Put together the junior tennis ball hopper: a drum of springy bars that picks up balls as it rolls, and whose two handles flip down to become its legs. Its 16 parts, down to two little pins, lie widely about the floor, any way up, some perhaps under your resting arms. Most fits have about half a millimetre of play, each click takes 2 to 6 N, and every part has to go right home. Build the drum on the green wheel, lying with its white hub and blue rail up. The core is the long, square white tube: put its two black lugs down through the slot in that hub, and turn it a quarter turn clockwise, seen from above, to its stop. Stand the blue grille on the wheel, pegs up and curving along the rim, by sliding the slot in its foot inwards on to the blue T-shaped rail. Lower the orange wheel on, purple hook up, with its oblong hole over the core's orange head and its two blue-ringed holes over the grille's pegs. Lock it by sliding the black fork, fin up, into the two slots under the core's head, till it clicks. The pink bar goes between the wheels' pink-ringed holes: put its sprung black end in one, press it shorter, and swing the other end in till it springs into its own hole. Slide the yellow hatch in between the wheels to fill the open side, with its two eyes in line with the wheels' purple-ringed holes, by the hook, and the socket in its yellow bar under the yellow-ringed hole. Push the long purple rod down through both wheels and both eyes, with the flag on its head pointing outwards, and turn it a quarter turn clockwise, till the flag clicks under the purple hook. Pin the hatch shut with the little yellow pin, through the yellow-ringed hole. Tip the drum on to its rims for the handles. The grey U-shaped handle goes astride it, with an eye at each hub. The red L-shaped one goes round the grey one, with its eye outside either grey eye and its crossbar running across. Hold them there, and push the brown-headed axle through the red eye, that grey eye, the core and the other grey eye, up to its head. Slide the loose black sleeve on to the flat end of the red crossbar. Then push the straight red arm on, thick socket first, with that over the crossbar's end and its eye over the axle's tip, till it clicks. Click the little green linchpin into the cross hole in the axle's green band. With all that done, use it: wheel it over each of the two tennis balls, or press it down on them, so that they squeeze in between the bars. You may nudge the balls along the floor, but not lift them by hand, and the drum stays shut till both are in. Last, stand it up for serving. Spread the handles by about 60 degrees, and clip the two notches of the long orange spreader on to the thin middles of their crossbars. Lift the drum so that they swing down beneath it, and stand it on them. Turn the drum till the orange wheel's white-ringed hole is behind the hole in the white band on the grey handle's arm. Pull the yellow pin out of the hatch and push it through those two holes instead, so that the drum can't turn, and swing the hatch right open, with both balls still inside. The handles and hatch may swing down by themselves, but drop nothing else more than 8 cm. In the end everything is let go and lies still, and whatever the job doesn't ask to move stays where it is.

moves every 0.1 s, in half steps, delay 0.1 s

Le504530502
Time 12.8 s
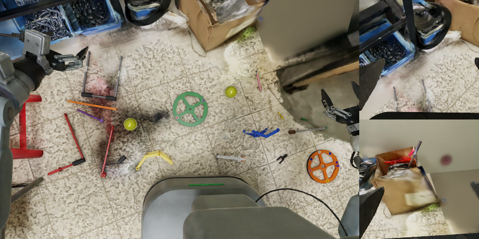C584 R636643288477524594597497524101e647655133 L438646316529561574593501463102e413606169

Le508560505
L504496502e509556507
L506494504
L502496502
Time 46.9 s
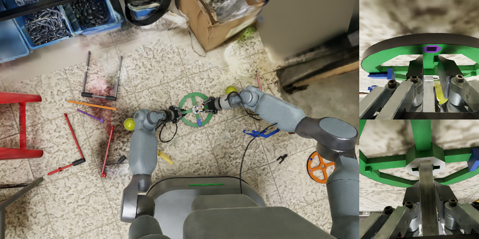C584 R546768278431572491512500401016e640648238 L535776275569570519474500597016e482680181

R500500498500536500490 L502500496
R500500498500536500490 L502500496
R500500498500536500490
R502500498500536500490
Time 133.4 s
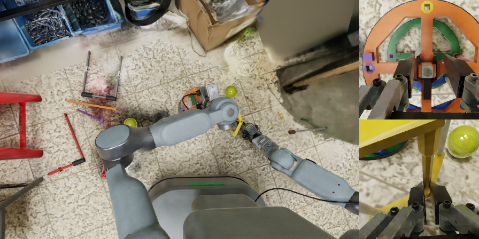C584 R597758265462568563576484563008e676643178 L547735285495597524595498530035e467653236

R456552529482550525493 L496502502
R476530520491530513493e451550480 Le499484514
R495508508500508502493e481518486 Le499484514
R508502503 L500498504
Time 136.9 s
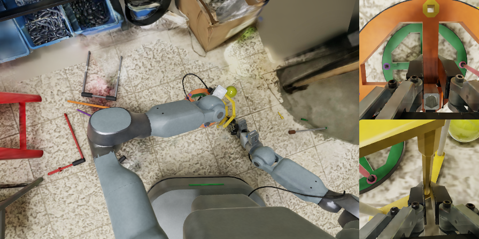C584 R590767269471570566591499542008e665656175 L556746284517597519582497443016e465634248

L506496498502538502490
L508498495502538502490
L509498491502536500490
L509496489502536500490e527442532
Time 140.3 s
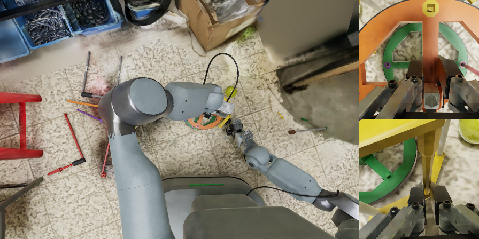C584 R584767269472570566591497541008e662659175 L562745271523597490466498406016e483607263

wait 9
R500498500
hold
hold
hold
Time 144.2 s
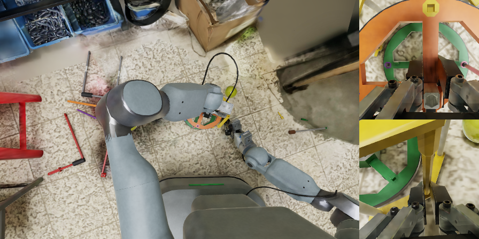C584 R583768269472570566591499540008e661660175 L562746271524597490465499406016e480610262

R498500500
hold
R496500500
R496500500
R494500500
R492500499 Le486510495
R492500499 Le486512495
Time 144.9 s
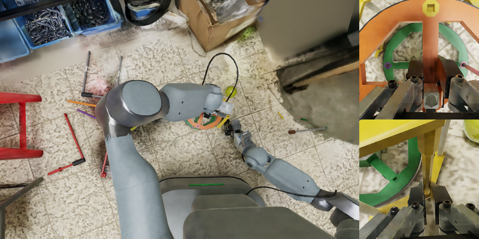C584 R583768269472570566591499541008e661660175 L561746271523597490465499406016e479610262

R494500500
R494500502
R492498501
R492500499
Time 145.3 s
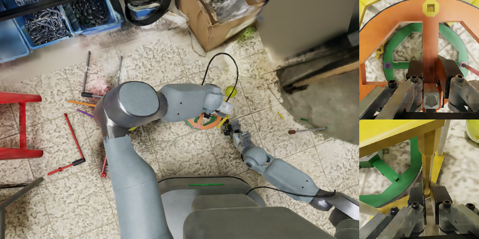C584 R582768269472570566591499541008e661661175 L562746271524597490466499406016e478612262

R492500499
R490500499
R492500499
R494500500 Le490508495
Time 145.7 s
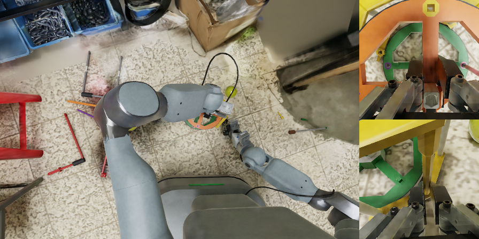C584 R580768269472570566591499541008e660661175 L562746271524597490465499406016e478612262

Le490508495
hold
hold
hold
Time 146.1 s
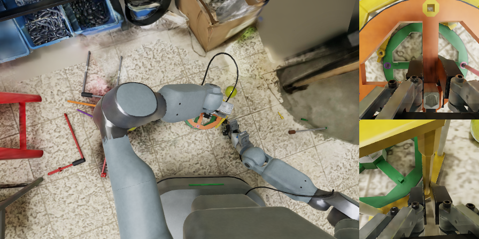C584 R580768269472570566591499541008e659662175 L562746271524597490465499406016e477613261

hold
R492500499
R484500501
R478500500
R480500500
R488500501
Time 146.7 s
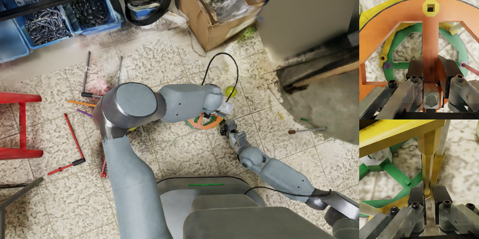C584 R577768269472570566591499541008e658663175 L562746271524597490465499406016e477613261

R490500501500498502493
R490500501
R488500501
R488500499
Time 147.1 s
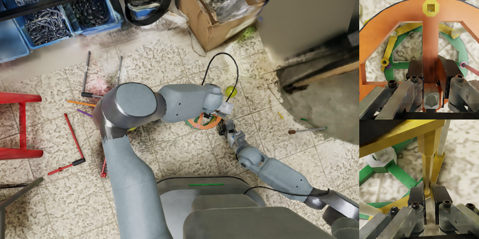C584 R574768269471570566591499542008e657664176 L562746271524597490465499406016e477613261

R490500501
R492500501
R492500501
R496500500
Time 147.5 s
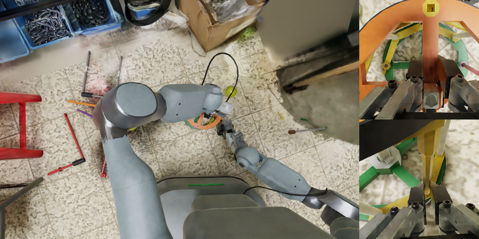C584 R573768269471570566591499542008e656665176 L562746271524597490465499406016e477613261

hold
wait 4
R500500500500500500514 L500500500500500500514
R500500500500500500513 L500500500500500500513
R500500500500500500510 L500500500500500500511
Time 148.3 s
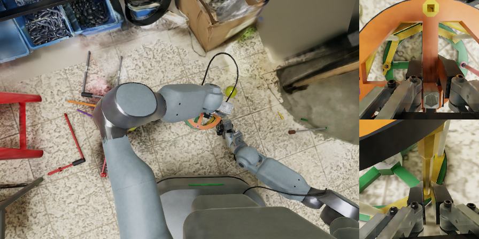C584 R572768269470569566591499542013e656665176 L562746271524597490465499406021e477613261

hold
hold
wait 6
L496484502
L492470503
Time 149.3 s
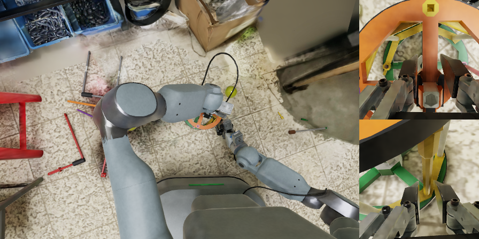C584 R572768269470569566591499542019e656665176 L561745271524597490465499406028e477612261

L490458505
L492456503
L483426509504500496523
L473396514506500495523
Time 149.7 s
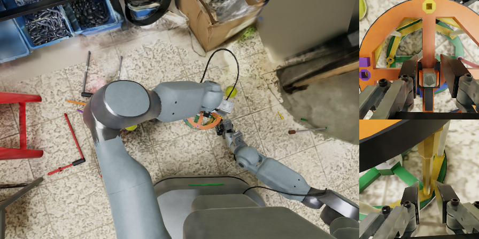C584 R572768269470569566591499542019e656665176 L559737272524597491466499406031e472606260

L462390519509500493515
L461398517509502493500
L436420517510500497500
L418436521512500501500
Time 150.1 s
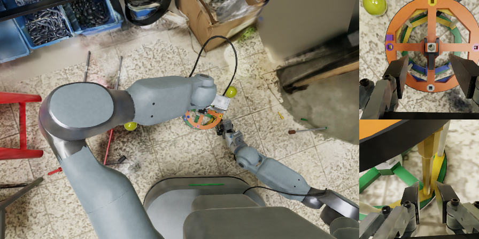C584 R572768269470569566591499542019e656665176 L550716277528596497466507406050e458592255

L399460514511498507500
L395472512511498511500
L387484505509496513500
L381490504509496515500e437486441
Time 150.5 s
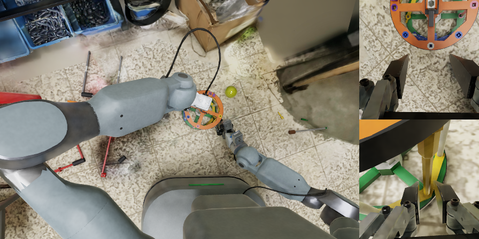C584 R572768269470569566591499542019e656665176 L529709281523597506467514407050e444583245

L378500498507498517500e443492441
L384504493505498516500
L382506491505498516500
L380510490505498516500
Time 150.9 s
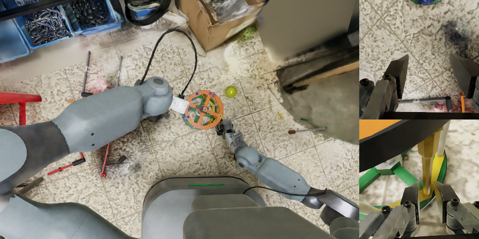C584 R572768269470569566591499542019e656665176 L501709282509599513467516407050e433580233

L381518486505498518500
L385524483505498518500
L385534479502498520500e469516457
L385540479500498520500e473522464
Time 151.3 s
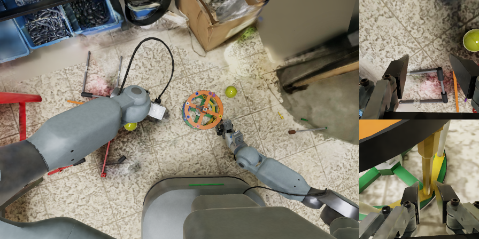C584 R572768269470569566591499542019e656665176 L479713280497599517466515407050e427579225

L389548477501498518500
L387550477501500518500
L390558473498500520500
L394562475500500520500
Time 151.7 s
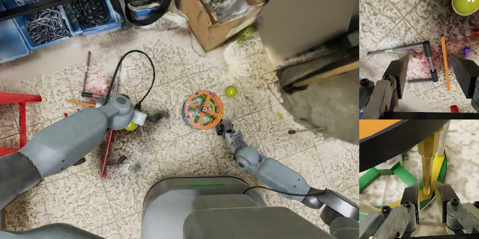C584 R572768269470569566591499542019e656665176 L456722277484597519464512408050e423583220

L400570476501500518500e494540500
L402576474499500518500e498548504
L404582474499500518500
L405584478498502520500
